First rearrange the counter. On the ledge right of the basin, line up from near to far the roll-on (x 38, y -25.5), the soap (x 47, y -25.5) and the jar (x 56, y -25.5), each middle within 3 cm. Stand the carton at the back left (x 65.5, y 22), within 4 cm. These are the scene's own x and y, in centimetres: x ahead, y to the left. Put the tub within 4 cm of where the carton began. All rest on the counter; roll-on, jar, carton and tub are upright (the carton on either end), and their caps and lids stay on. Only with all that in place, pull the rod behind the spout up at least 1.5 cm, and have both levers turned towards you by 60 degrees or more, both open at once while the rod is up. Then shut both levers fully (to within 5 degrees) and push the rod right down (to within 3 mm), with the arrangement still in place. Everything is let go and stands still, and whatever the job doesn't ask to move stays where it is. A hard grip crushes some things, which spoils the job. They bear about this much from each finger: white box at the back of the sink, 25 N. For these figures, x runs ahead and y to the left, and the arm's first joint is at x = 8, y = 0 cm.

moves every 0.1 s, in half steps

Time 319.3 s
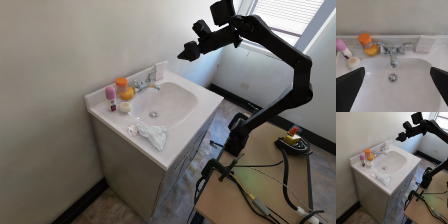C541 R524558412436563544558502581087

R493502502
R472510504500496500500
R443524507501492503500
R415534509503488503500
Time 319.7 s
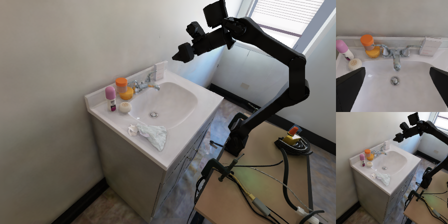C541 R516562413434562542555502584086

R393548507503484503500
R379562498503482503500
R370574487503480505500
R366586473503480505500
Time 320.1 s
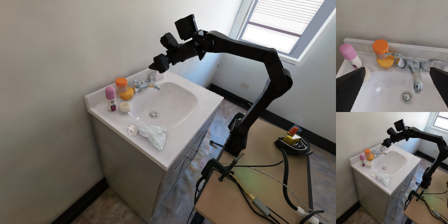C541 R492575411428560534544501590086

R371592462503480505500
R379598450503478505500
R394598444503478505500
R408594438501480504500
